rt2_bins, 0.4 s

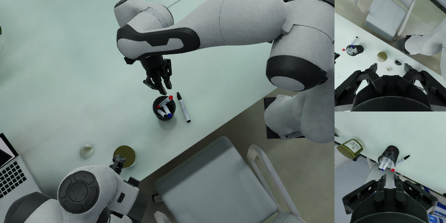R 336 -49 176, -70 3 -71, 30 -89 -33, 26. L 160 250 335, -1 2 -100, -50 87 2, 85. Camera 131 90 1159, 13 -10 -99, -56 -83 1

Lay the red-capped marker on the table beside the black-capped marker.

0 129 128 122 128 128 141 177 128 128 128 128 128 128 0
